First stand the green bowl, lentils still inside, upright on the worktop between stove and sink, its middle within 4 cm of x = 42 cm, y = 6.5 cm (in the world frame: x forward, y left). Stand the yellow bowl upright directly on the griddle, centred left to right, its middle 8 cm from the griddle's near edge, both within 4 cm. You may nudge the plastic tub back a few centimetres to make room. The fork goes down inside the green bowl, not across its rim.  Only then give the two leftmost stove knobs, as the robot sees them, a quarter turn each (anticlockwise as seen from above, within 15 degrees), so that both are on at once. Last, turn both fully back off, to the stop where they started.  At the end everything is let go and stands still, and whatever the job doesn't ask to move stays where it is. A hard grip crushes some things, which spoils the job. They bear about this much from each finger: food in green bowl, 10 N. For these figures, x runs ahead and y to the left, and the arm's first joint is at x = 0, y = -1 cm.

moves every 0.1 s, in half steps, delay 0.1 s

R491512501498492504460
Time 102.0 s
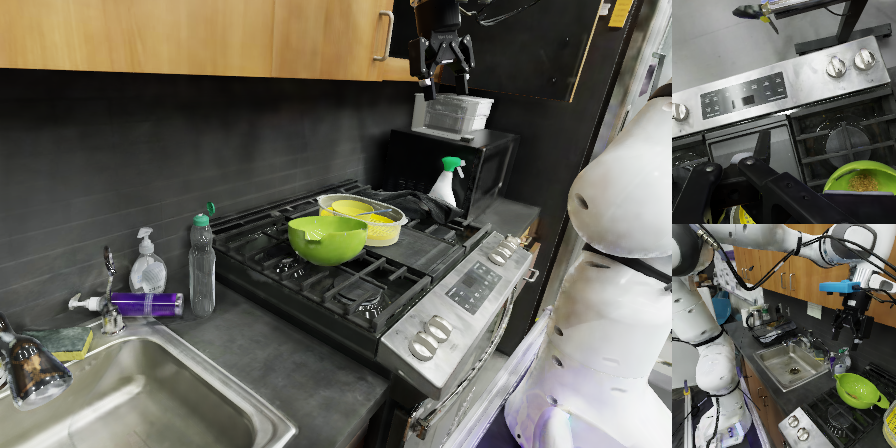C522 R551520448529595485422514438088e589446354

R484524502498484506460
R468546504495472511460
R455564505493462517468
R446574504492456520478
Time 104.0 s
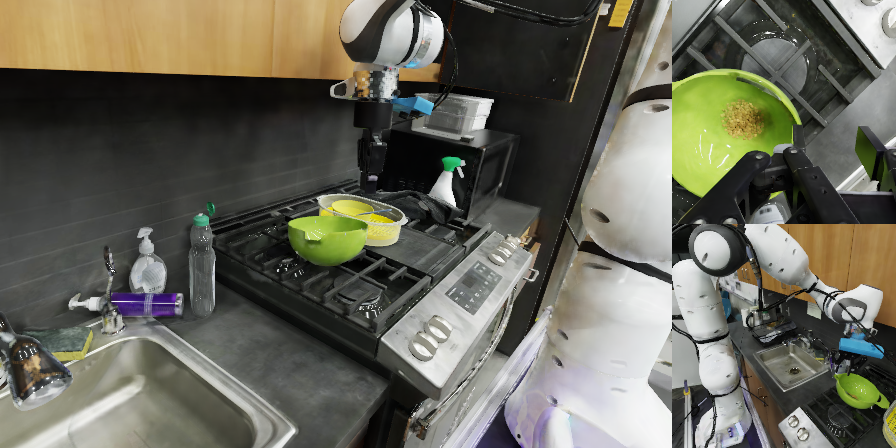C522 R520568450505599484515484403044e575449370

R469542507496470516500
R475530507496480514500
R480528507497482512500
R482524508498484510500
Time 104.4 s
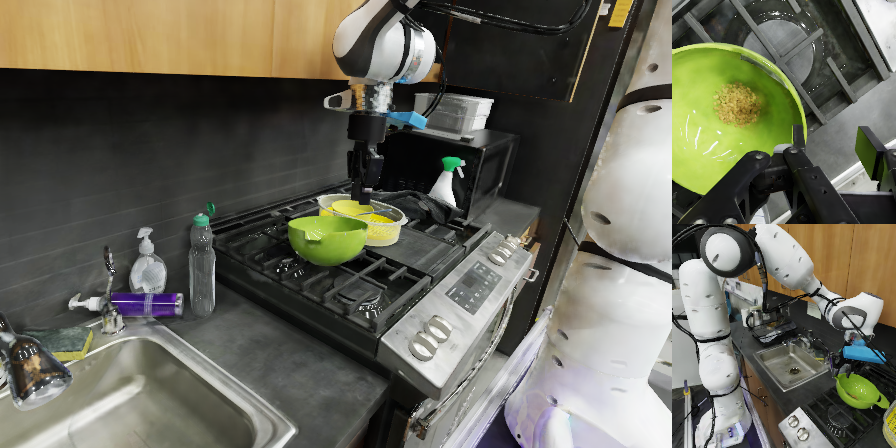C522 R517574450502598482530482406044e571450373

R482522508498484510500
R482522508498486510500
R482520508498488510500
R484518508499488508500
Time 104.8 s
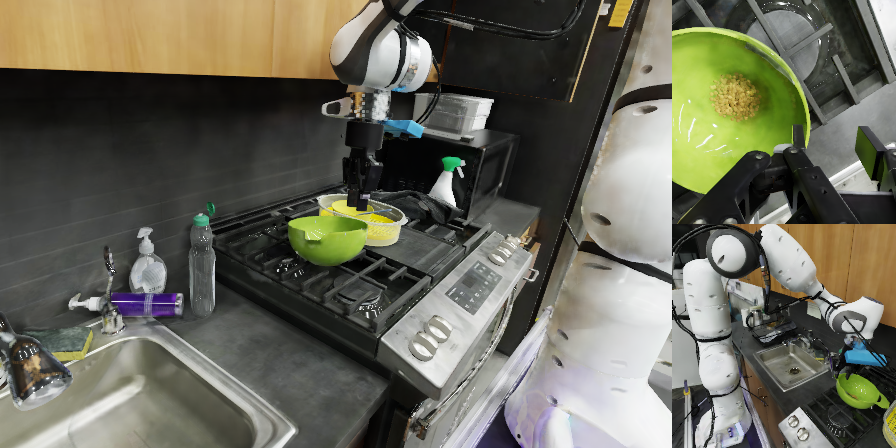C522 R516578450501598481537482409044e570451375

R484518508499488508500
R483516510499490508500
R484510508500494506500
R485504509500496506500
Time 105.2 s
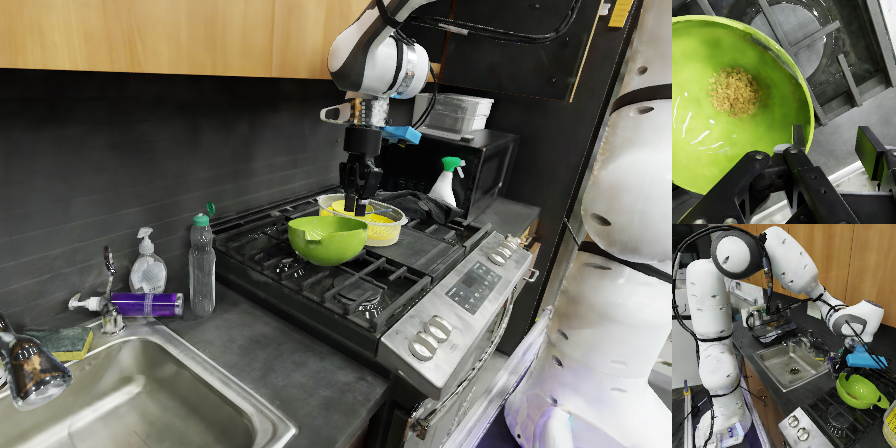C522 R515580450500598480542482411044e568452376

R486500507
R488498508
R488498508
R488498508
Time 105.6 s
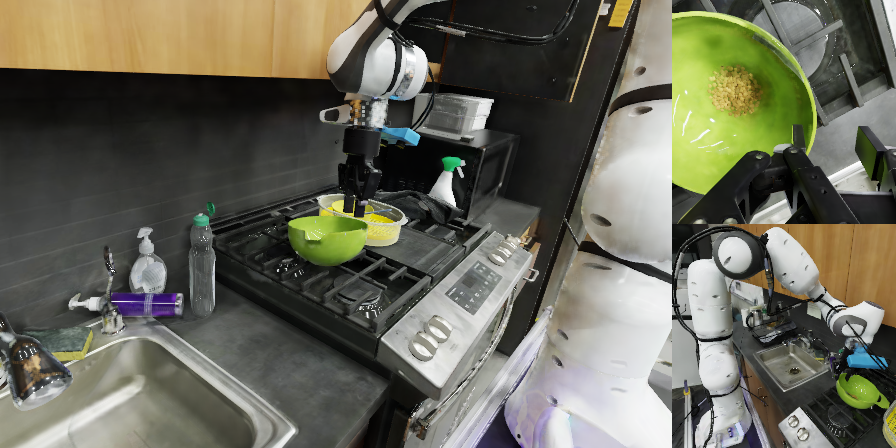C522 R515580450500598480543482411044e568452377

R491500507
R496500505
hold
hold
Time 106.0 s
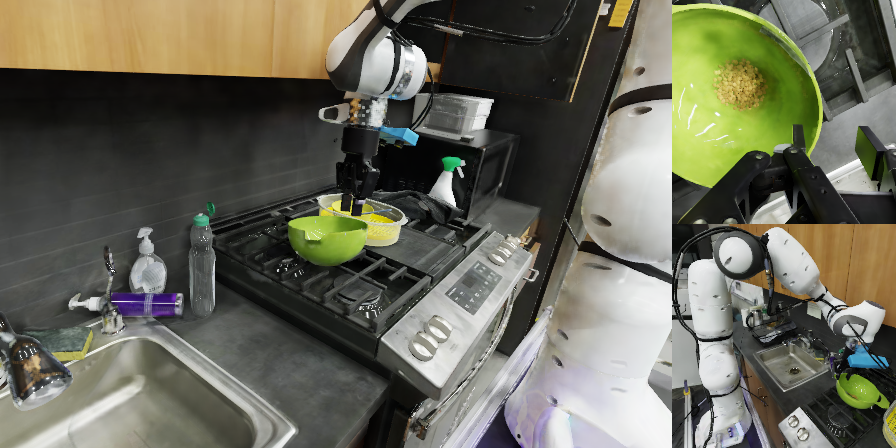C522 R513580451498598480543483412044e567452377

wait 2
R498520495501504498500
R493540491502506496500
R491556485502508496500
R491562479500508494500
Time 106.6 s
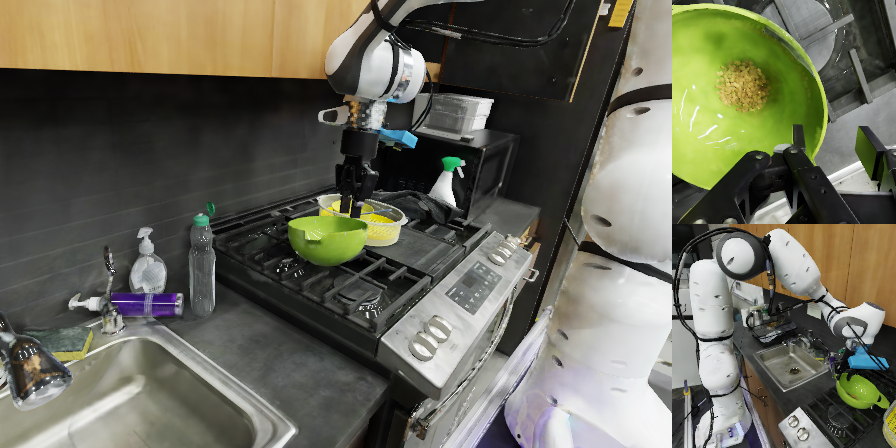C522 R513583451498598481543483411044e566453379

R492556477500508496500
R493542480502506496500
R494530482501506498500
R498522484
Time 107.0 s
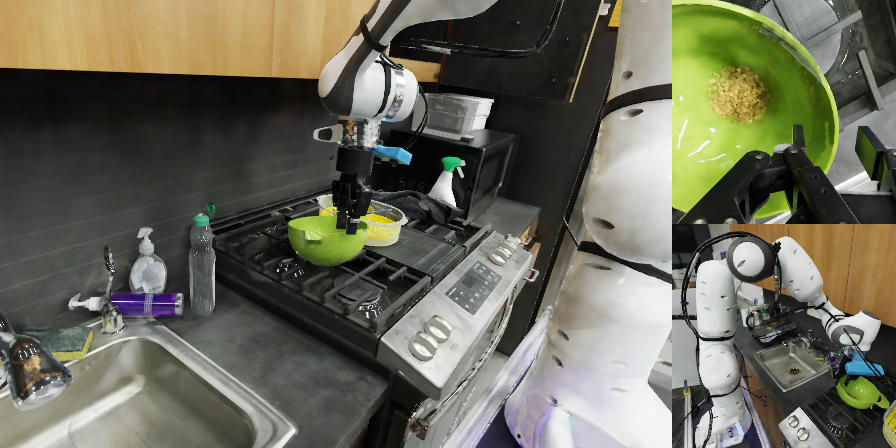C522 R512591450499598481541483410044e562455381

R498518484
R498518484
R498520484
R496522483
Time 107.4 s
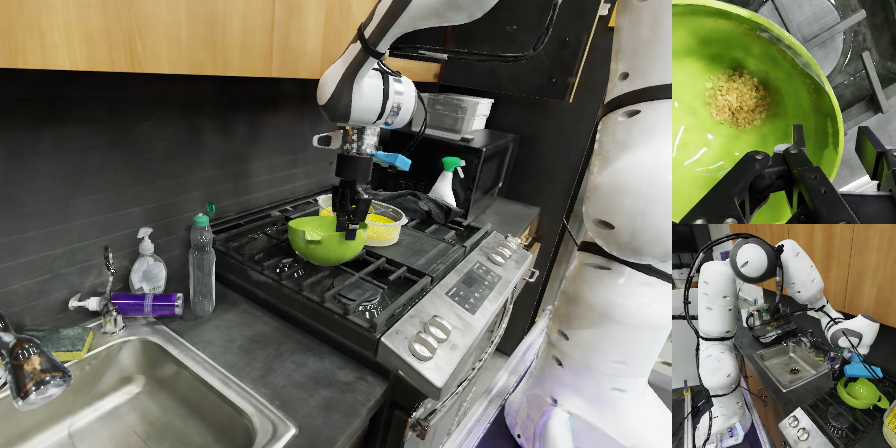C522 R512593450499598481540483410044e561455382

R498518484
R498512484
R497506486
R497502486
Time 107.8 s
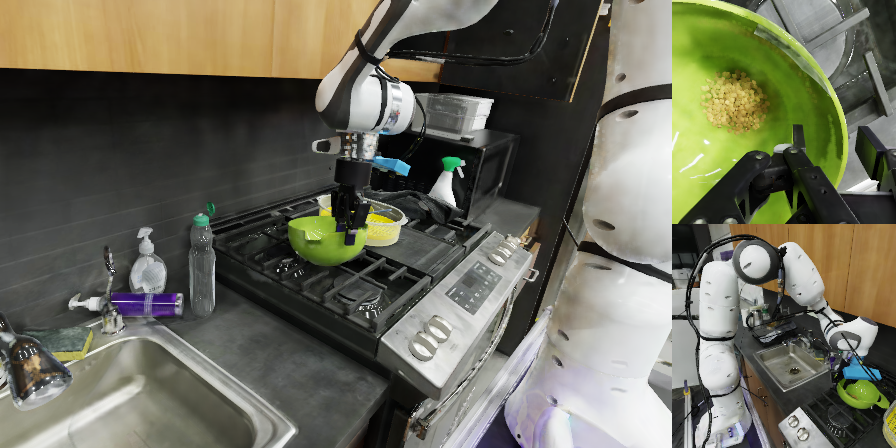C522 R512596449499598481540483410044e560456383

R497500486
R499500487
R499500487
R499498491
R500496494
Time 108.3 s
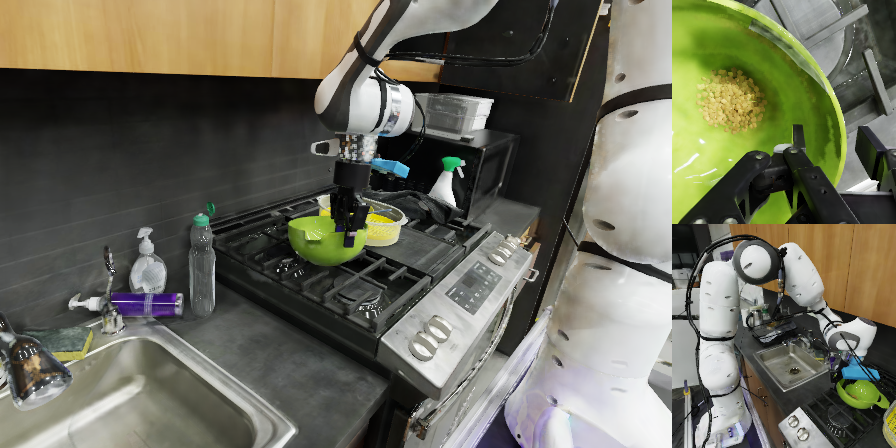C522 R512597448499598481539482410044e560456383

R502494496
R503492499
R503492499
R503494499
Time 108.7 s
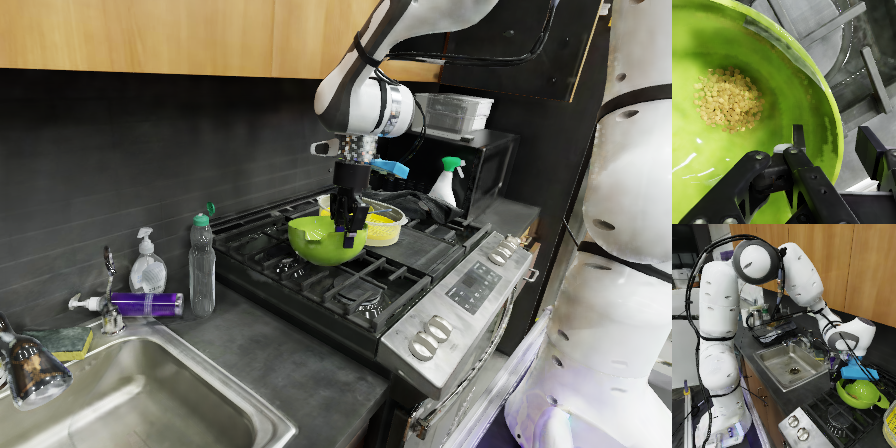C522 R511596447499598481539483409044e560456383

R503496499
hold
hold
hold
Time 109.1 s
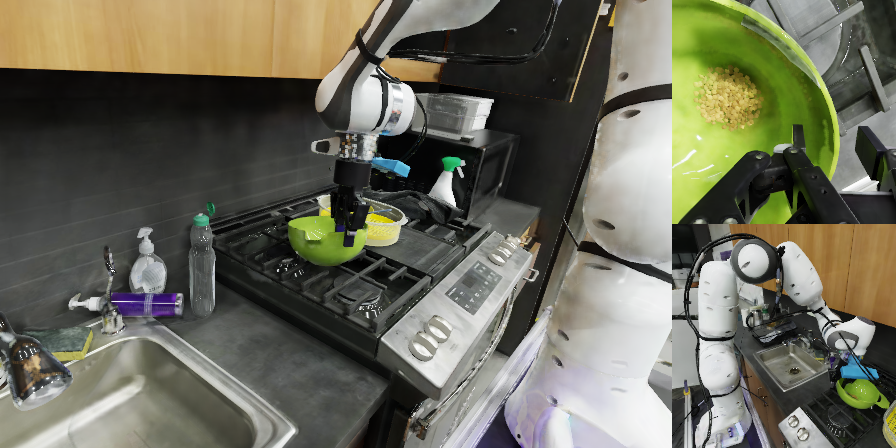C522 R512596447499598481539483409044e561456382

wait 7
R501502503501500498460
R501502503501500498460
R501502503501500498460
R501500503501498498469
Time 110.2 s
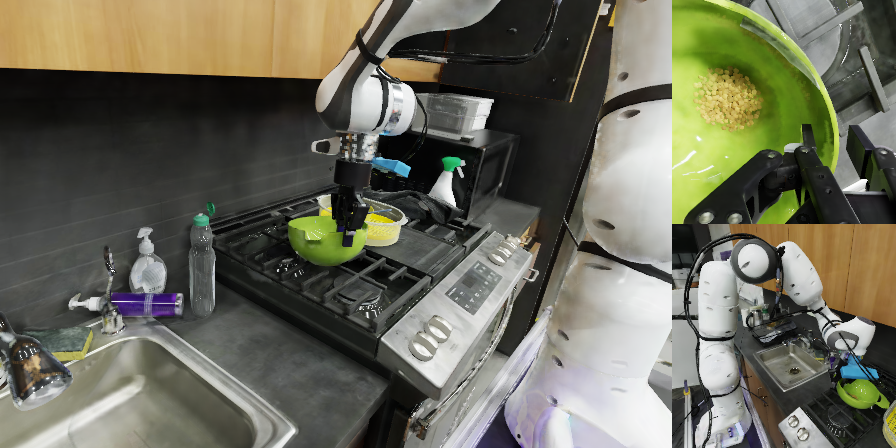C522 R512596447499598481539483409021e561456382

R501500503501498498479
R499500502500500500488
hold
hold
